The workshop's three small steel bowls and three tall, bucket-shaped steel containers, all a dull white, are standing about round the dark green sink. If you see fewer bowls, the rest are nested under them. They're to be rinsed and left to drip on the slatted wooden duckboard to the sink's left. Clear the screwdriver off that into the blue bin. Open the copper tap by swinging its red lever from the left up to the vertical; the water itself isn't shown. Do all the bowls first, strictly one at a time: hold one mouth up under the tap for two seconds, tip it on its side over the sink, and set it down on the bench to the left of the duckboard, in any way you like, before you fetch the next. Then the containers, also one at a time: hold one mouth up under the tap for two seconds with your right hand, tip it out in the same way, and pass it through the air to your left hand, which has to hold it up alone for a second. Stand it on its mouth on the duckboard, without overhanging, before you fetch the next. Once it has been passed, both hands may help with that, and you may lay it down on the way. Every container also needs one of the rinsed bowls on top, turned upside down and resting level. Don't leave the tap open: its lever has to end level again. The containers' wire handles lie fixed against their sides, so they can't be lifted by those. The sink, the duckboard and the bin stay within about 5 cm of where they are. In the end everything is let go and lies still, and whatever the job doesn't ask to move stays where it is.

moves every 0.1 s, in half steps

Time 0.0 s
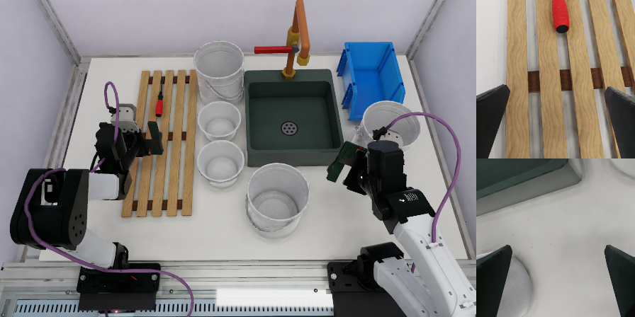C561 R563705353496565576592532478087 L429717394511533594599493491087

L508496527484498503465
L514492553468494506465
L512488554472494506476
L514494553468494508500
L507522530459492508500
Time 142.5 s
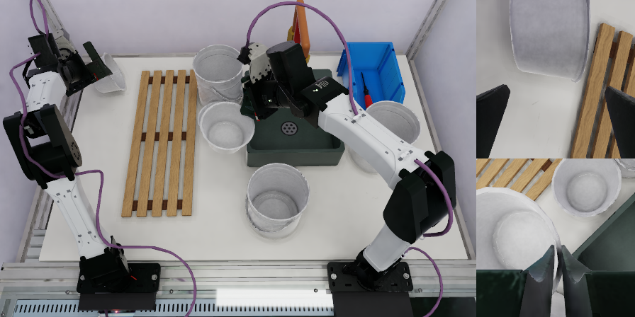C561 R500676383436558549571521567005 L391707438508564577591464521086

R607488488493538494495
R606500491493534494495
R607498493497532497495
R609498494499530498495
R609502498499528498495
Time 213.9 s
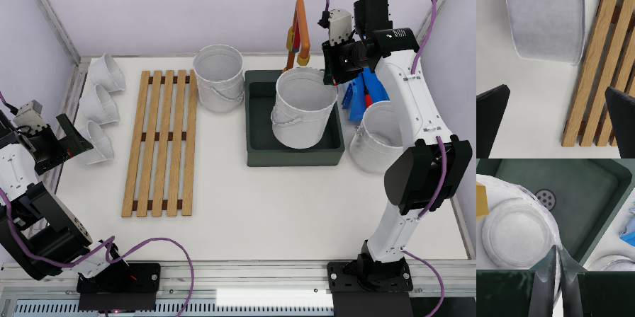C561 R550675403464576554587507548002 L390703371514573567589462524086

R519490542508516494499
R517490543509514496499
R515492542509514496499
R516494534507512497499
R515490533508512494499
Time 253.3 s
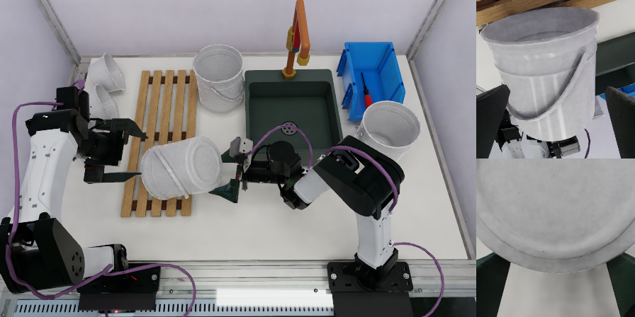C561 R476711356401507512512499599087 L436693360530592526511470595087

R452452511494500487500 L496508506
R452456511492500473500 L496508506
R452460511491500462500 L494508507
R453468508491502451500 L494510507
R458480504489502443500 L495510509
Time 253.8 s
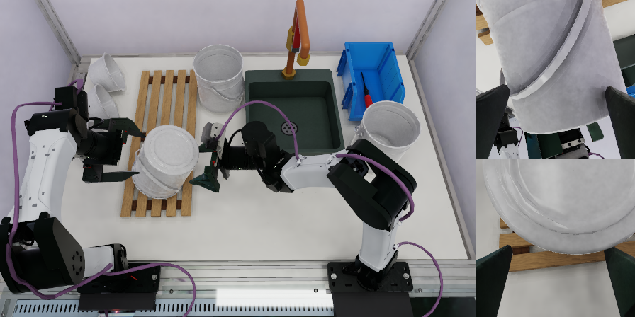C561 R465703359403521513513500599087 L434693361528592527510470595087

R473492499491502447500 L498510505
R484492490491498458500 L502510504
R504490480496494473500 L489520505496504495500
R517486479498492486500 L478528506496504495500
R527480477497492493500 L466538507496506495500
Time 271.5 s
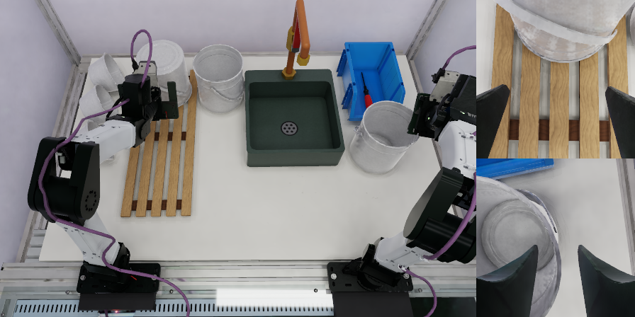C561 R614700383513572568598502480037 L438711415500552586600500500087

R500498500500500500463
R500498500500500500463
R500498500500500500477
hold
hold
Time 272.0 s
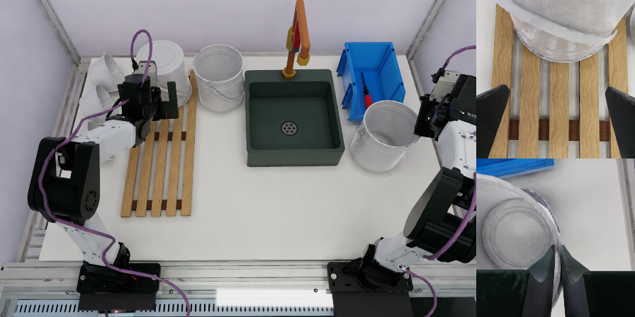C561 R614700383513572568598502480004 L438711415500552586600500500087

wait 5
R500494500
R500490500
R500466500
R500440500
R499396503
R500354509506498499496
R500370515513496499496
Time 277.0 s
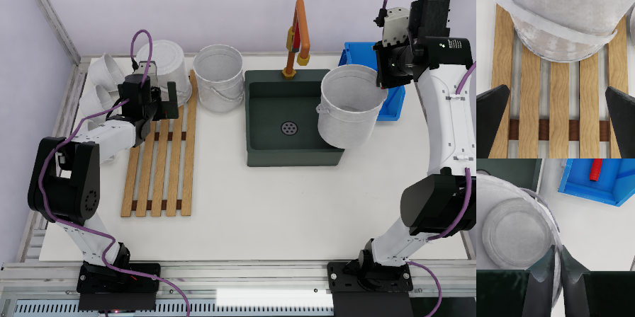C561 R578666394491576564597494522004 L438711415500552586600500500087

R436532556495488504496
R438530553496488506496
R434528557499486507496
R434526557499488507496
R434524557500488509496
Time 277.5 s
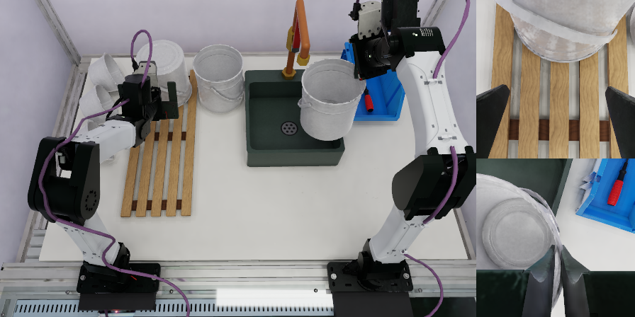C561 R567669404484576563595495530004 L438711415500552586600500500087

R447520542499490507496
R454520534499490507496
R461518529499492507496
R460518527499492507496
R458518528499492507496
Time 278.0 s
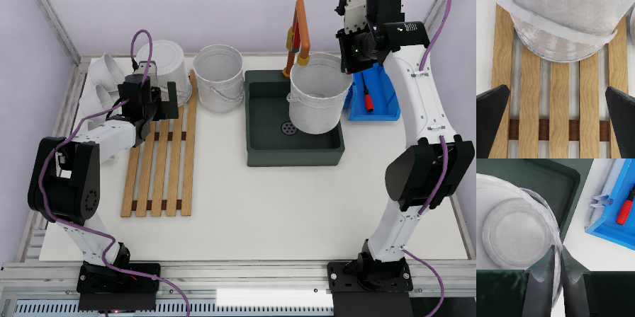C561 R561670409480574564594496533004 L438711415500552586600500500087

R461520525497492508496
R466518522497492508496
R470518521497492508496
R469516519497494508496
R466516518496492506496
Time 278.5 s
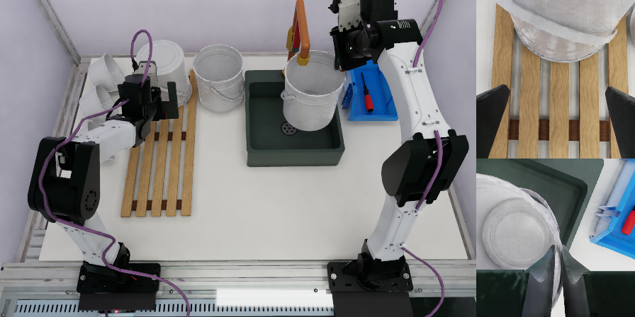C561 R558671412477574564593498536005 L438711415500552586600500500087

R468518517496494506496
R473518513496494506496
R481520507495496504496
R485518505495496504496
R485518505495496504496
R485518505495496504496
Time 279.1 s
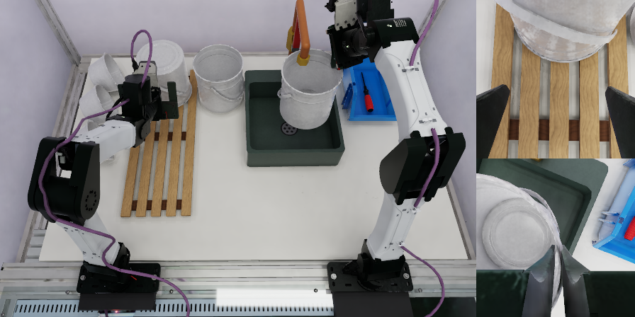C561 R556671413476573564593499537005 L438711415500552586600500500087

R485518505495496504496
R488514503
R492506502
hold
R499496498
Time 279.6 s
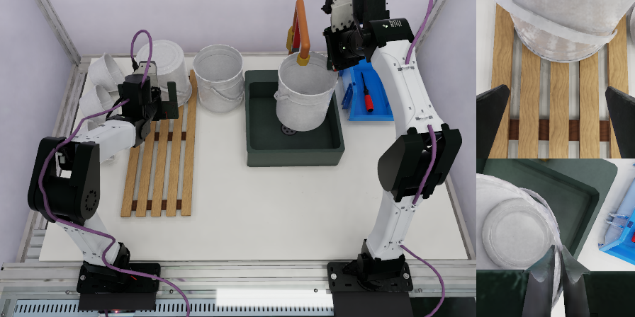C561 R554674414473574562592501538005 L438711415500552586600500500087

R502496499
R502496499
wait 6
L506494493498504501460
L513486485498508501460
L518480476498512501464
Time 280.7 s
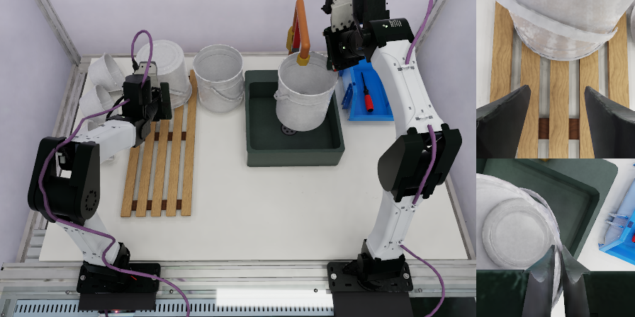C561 R554674414473574562592501538005 L438712414500553585600500499047

L524472471498516501490
L525460469501518502494
L526452470503520501500
L525452469505520502500
L524458467503520501500
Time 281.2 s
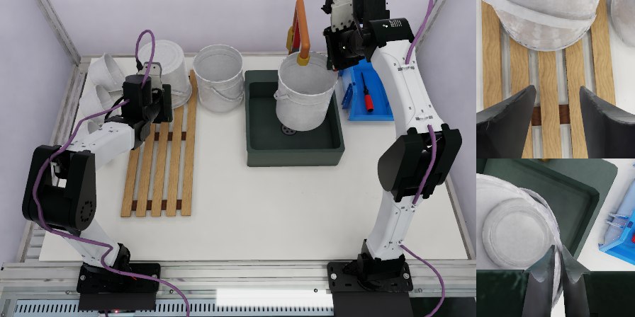C561 R554673414473574562592501538005 L442708410507553584600500491039

L523462465501520502500
L524462467501520502500
L526460466501520502500
L526462466501520502500
L525462464501520502500
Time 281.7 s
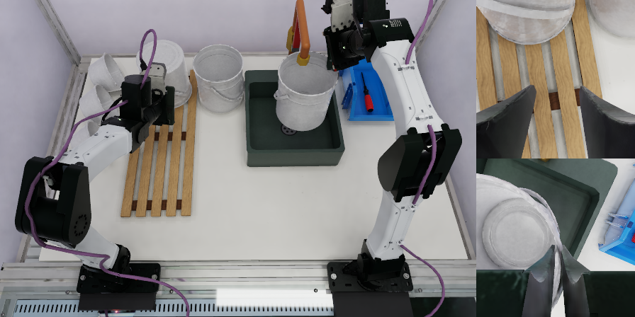C561 R554673414473574562592501538005 L446704405515554583598501482039

L525464464501520502500
L525464464502520504500
L525464464501520502500
L525464464501520502500
L523464465501518502500
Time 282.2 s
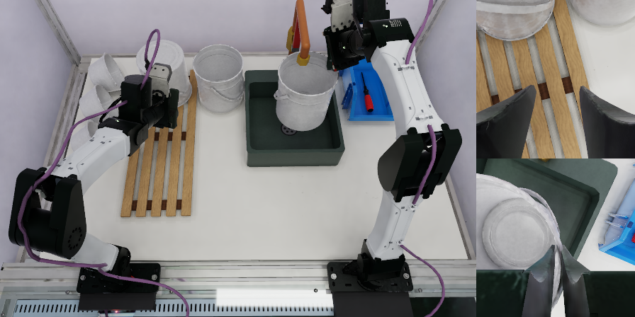C561 R554673414473574562592501538005 L450700400522555581596501473039

L523462465501520502500
R499498498504498498496 L526460466501520502500
R499498498508494498496 L524456467503520501500
R498498496512490497496 L525452469503520501500
R497500495516484497496 L526448470504520500500
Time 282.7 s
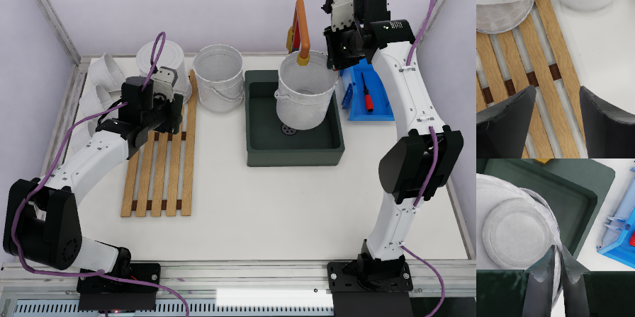C561 R554672414473572564592500540005 L454698394528558577594501465039

R496504495518480496496 L527444472506520499500
R495506498521478497496 L528440476506520499500
R494508501522478496496 L528436476508520498500
R493506503522476496496 L528436476508520498500
R495504503524478495496 L528438474508520498500
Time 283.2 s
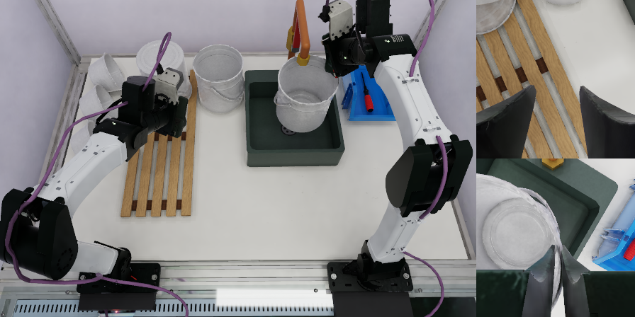C561 R552673412466567567587494549005 L457694390534559574590501457039

R495502504526478495496 L527438472506520499500
R496504502528478494496 L527438472506520499500
R496502500528480494496 L527438472506520499500
R496500502528480494496 L526440470506520499500
R495500503528480494496 L528442470506520499500
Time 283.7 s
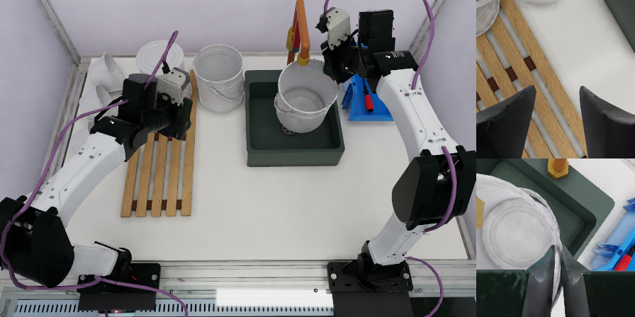C561 R550673410459558571580485559005 L462689385540560569586502449039

R495500503530480493496 L526442470506520499500
R494502501530482493496 L525442469506520499500
R495502498532482492496 L525442469507520497500
R492500497532484492496 L525440469507520497500
R492496497533484491496 L525440469507522497500
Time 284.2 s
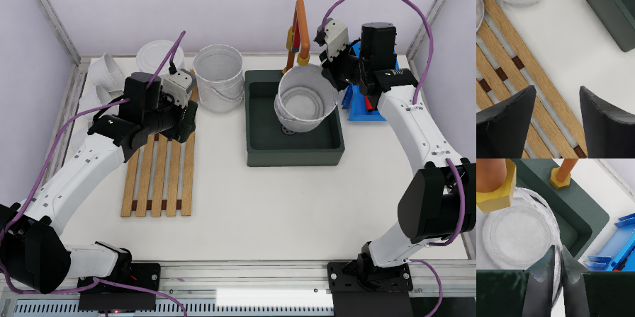C561 R549673408454550574573474563005 L466685380546560565581502441039

R489494496534484489496 L525440469505522497500
R489494496536484488496 L526442466505522497500
R488496492536486488496 L525444464505520497500
R482496491538486487496 L525444464505520497500
R478496486539486484496 L523442465505520497500
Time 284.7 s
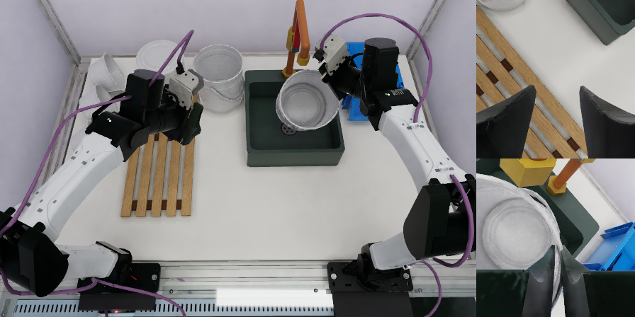C561 R549673405451541577568462563005 L470681376551561560576502435039

R475492485541486483496 L524440467505520497500
R475488483544488480496 L523442465505520497500
R478486481545490479496 L523446463505520497500
R479486479546494476496 L522448461505520497500
R484484479547500474496 L522446461505520497500
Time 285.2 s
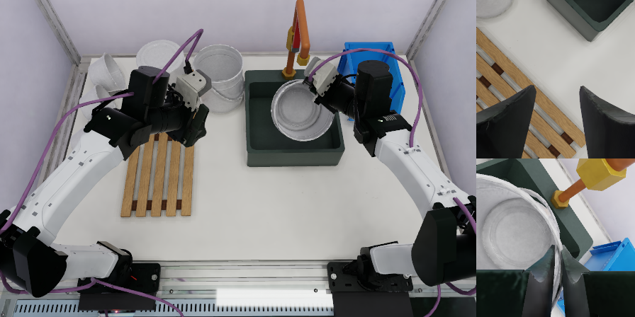C561 R542673397446531578556444561005 L474677371556562555569502427039

R487484477547504472496 L522444461505520497500
R491482476546508470496 L523442463505520497500
R495480476545512468496 L520444462505520497500
R500478476544514466496 L520448462505522496500
R503478474543518465496 L520452462503522497500
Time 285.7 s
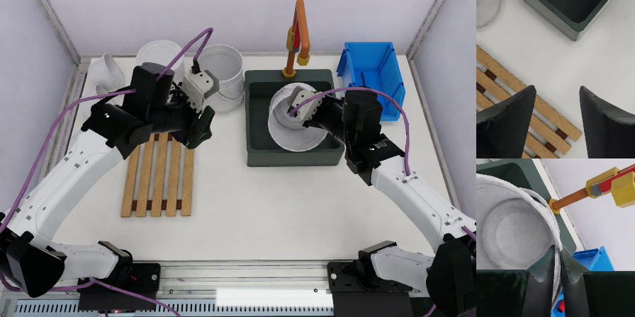C561 R537672389447524582546428551005 L478672366560562550563502422039

R507478472541522461496 L520452462503522497500
R512476473540526457496 L522450461503520497500
R518476472537530452496 L522454461504520498500
R527476477535536446496 L522458461502520499500
R536480479530540442496 L523460463500520500500
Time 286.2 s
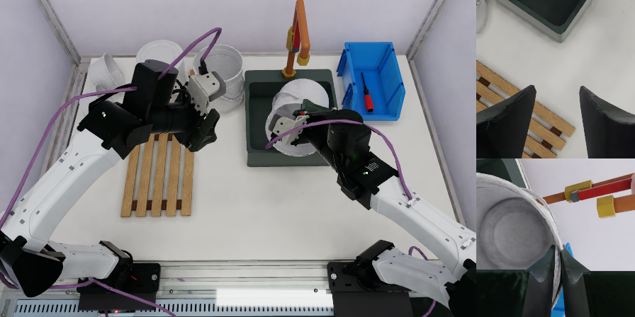C561 R533666379456518588529410533004 L482666360565562544554503416039

R546492490523544441496 L522462466500520500500
R553500500519546441496 L522464466500520500500
R553504515518544443496 L520466462499520498500
R549504526518540448496 L520464462499520498500
R538510540519536456496 L520464462499520498500
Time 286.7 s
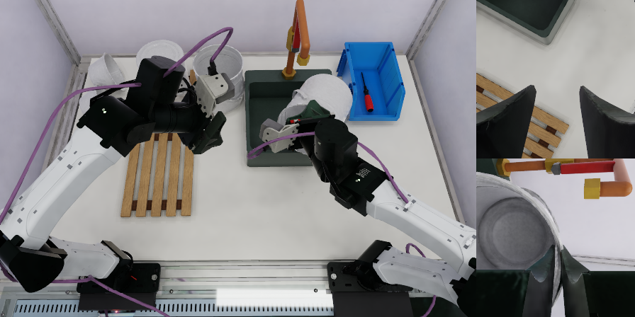C561 R536665377473519594510403522004 L486662356568562539548502412039

R528508547523530463496 L521464464499522498500
R519508551528526470496 L521464464500522500500
R516512554532526474496 L520464462498522501500
R515520551532524479496 L520466462500520500500
R518520544531524481496 L516470464499518498500
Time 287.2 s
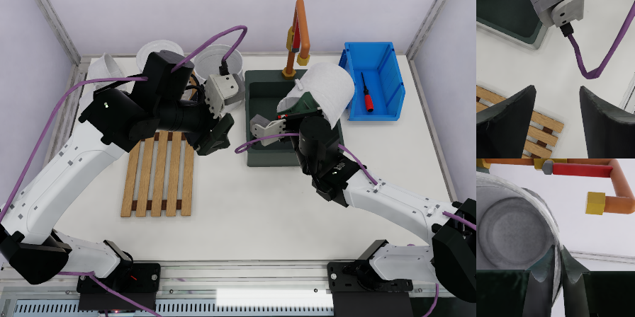C561 R534669387483511598497401511004 L490657351571563531538502408039

R520512535531522486496 L512474468499516498500
R523498520526520490496 L507478477499512498500
R525496515524518491496 L506476480499512498500
R525500511520518491496 L506478480499512498500
R523512511517518490496 L508476479501512497500
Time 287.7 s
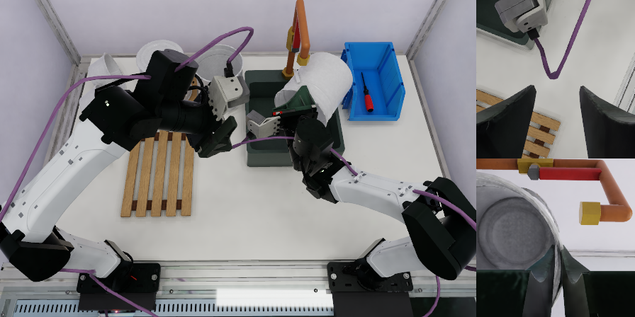C561 R533669391486499599497400499004 L492655349572564527535501406039

R521524512514518487496 L508476479501512497500
R519526513514518487496 L508476479501512497500
R520524510512516488496 L507476481501512497500
R524518504510516489496 L505478482501510497500
R527512501508514490496 L504482485501508497500
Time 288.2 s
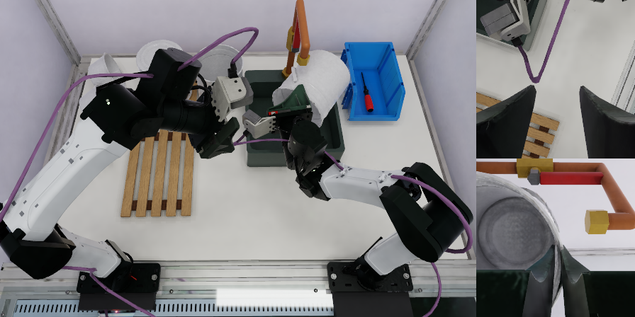C561 R532671394488495599496400494004 L493654347572564525532501405039

R528510498506514489496 L502482486500508496500
R527514496504514489496 L501482488500506496500
R525520497501514488496 L501482488500506496500
R525520497501514488496 L501482488500506496500
R521520497501512488496 L500484491501506497500
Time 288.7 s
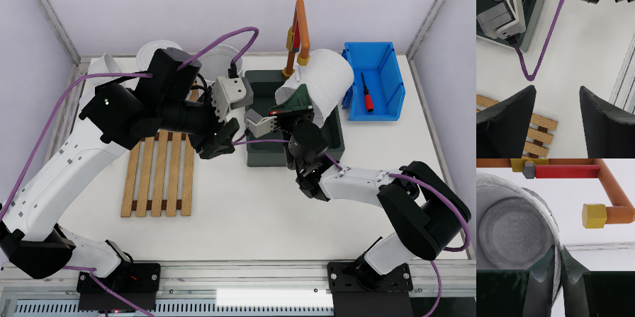C561 R534671394491493599495400492004 L493653346573564524531501405039

R514514498500508491496 L499488494
R508504498502504495496 L500496496
R502494499
R498494501 L500504500
hold
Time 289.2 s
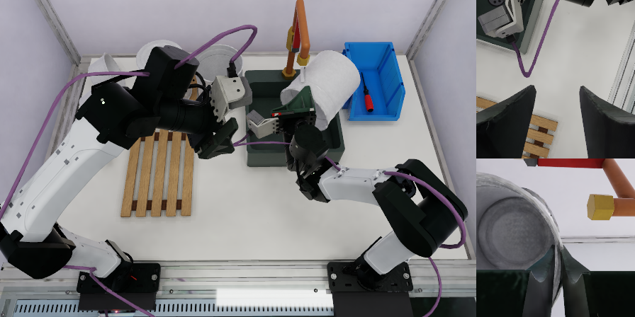C561 R536672394495492600491401491004 L493652345574563523529501404039

R496504502
R496504502
R496504502
R496504502
R496504500
R496504500
R496504500
R490506489493494510496 L496504495500500496500
R485508478490490520496 L491506491498502492500
R479508470486488531496 L480504485500502491500
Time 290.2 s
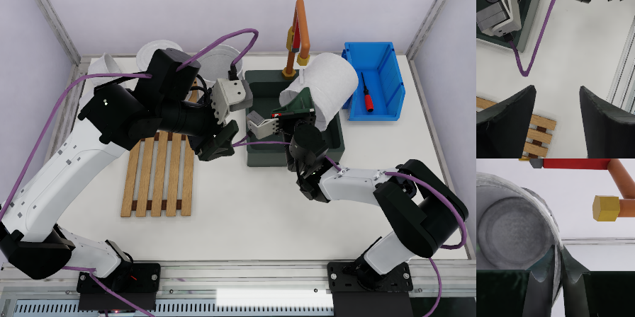C561 R536673394494494600493400493004 L493653345574564522528500404039

R477500460486486537496 L470490479505502487500
R468492455486484542496 L463474477509498482500
R468494455486484542496 L460470476514496483500
R465498457483484543496 L464470475514496483500
R460498457482484541496 L468474478513494485500
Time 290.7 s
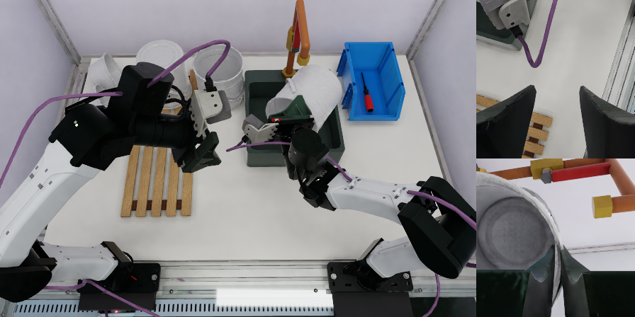C561 R530673386485500599517401502004 L486651338578558524528502404039

R449490457480484542496 L472480478512494488500
R440474457481482544496 L475482479512492488500
R430452464480484542496 L479484479514492487500
R424426469483484543496 L484486479514490487500
R442426480488490536496 L492488488511490490500
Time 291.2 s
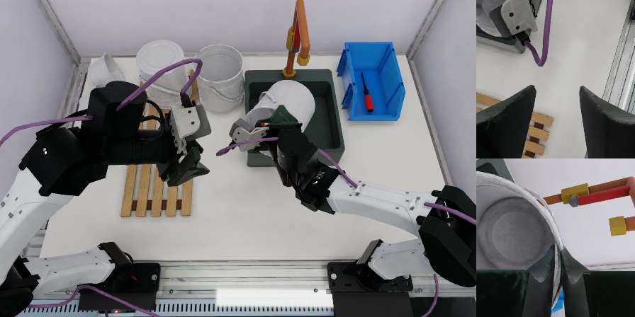C561 R518671380472509596533407518004 L481648332582551528528508404039

R446426483486492531496 L502490495509490491500
R447430485481492526496 L512494501507488492500
R450434488481494522496 L513500505506488493500
R438428489475490522496 L519502509504488494500
R430438492468488521496 L525500515506488493500
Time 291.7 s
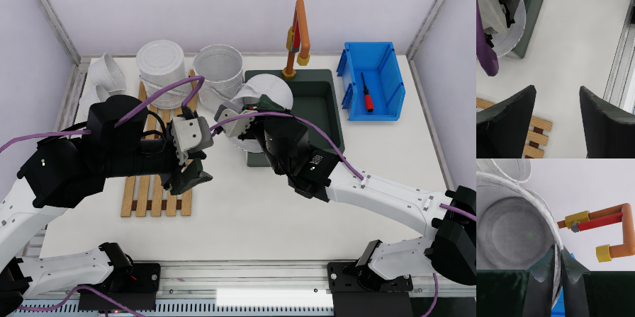C561 R507659379464514592542414530004 L483648329582548530528512405039

R442458494469490514496 L524500518504488494500
R446466492463490515496 L529506524501490497500
R451472490456488514496 L533510533497490499500
R455476492448488515496 L539514537496492502500
R463478495445488519496 L540510539496494500500
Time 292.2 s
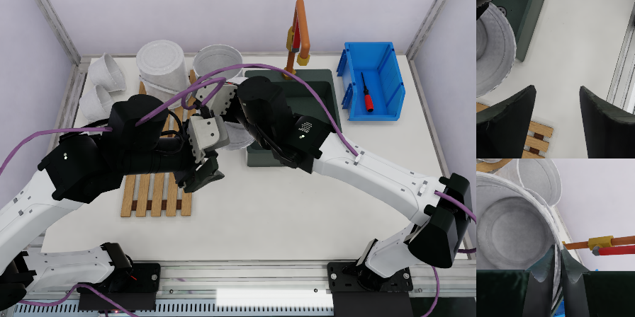C561 R494652380453531583543426552004 L489652332581551529528511405039

R481496493442490518496 L538504540496494500500
R497512493439494515496 L535492539497494497500
R504528489438494513496 L537486538497496497500
R505534482436494514496 L535488541495496498500
R509538481436494514496 L533492542493496499500
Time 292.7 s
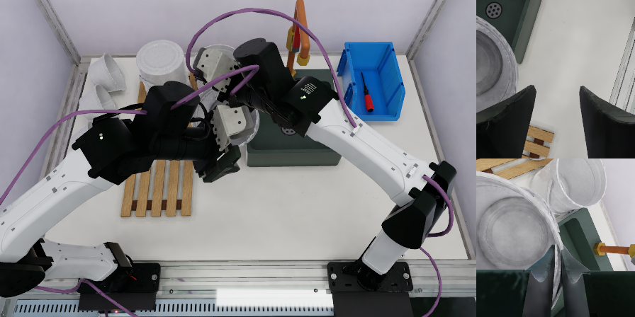C561 R493655382446550568543448573004 L496655337578557527527509404039

R512538479436496514496 L530498541492496502500
R516540477439496515496 L526500537492498502500
R517540475442498513496 L519500531492498502500
R513532472450498512496 L512500525492498502500
R508522470457498511496 L507496521495498503500
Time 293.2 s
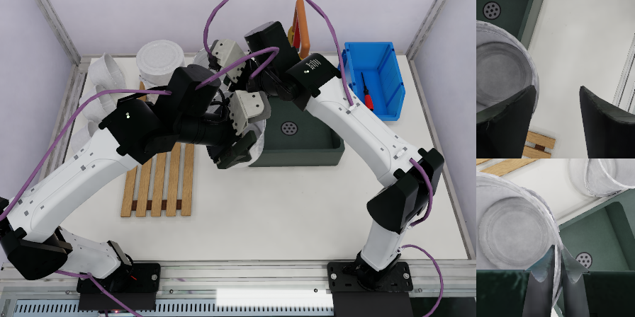C561 R497665383442567546543476587004 L502657344576561524528504404039

R504514472465500510496 L506494517
R504508472469500510496 L503496516496498502500
R505504473471502509496 L500498515
R504504476473502508496 L500496515
R505504478473504508496 L500496515498498501500
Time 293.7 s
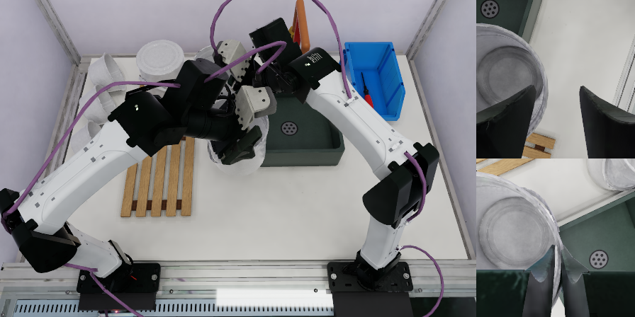C561 R498669382440571537541487590004 L503658346574563523528502404039

R504506476473504508496 L502494514
R503502474475504507496 L500494513
R502496475478504506496 L498494510
R499492474481504507496 L495494509
R499488474483504506496 L495492509
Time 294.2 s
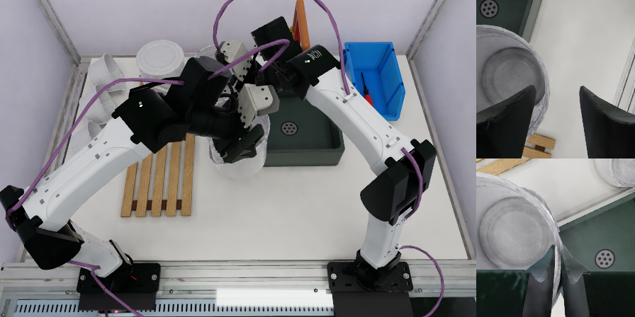C561 R499671383440572534541492591004 L504658346574563522528502404039

R499490474485504505496 L495492509
R502490475485504505496 L495492509
R501492478486504504496 L496492506
R501496482488504503496 L497494503
R501500488492502502496
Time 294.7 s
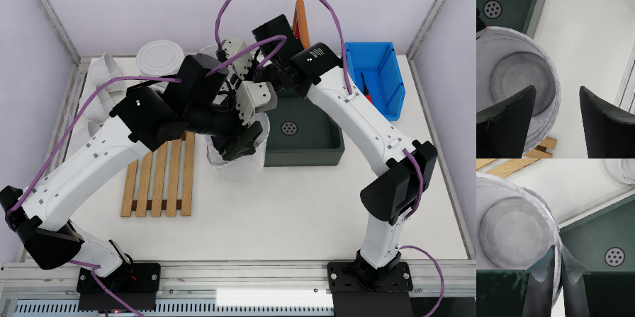C561 R498670380439573531543498590004 L504657347574563523529502404039

R501500493
hold
hold
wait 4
L510518498499500498500
L516536497500500496500
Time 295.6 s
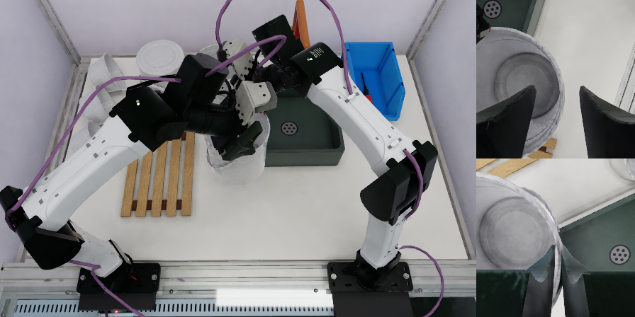C561 R499670379439573530543500590004 L504658348574563523529502404039

L521542497
L518544496
L516524497503500492500
L514518496504500489500
L510510493502500490500
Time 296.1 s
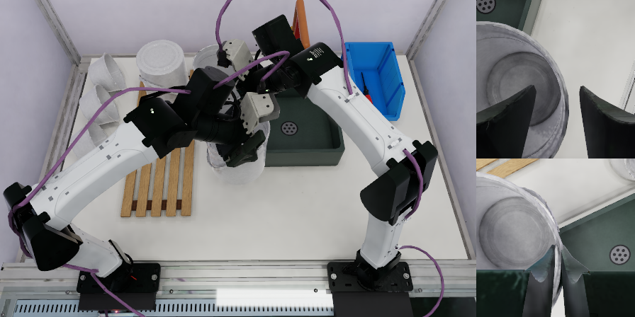C561 R499670379439573530543500590004 L505667349573564522528501404039

L510506493503500492500
L510504493503500492500
L507510492501500493500
L506516489501500493500
L506514489501500493500
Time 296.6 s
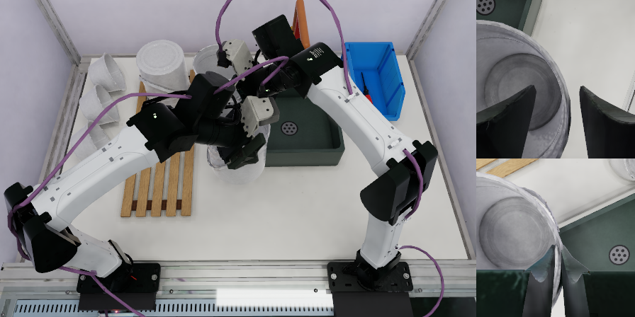C561 R499670379439573530543499590004 L505670349574563523528501404039

L506506489501500493500
L507498490501500493500
L507496490501498493500
L504496489
L503498488
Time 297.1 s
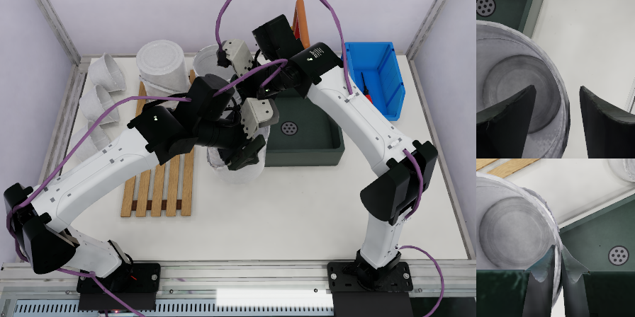C561 R499670379439573530543499590004 L506671349575562523528502404039

L503498488
L502498490
L503498497
hold
L499504503
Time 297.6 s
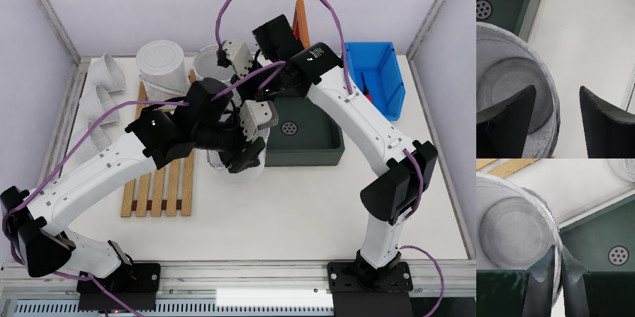C561 R499670379438573530543499590004 L506670347576560523529501404039

L499504503
L499502503
L499502503
hold
hold
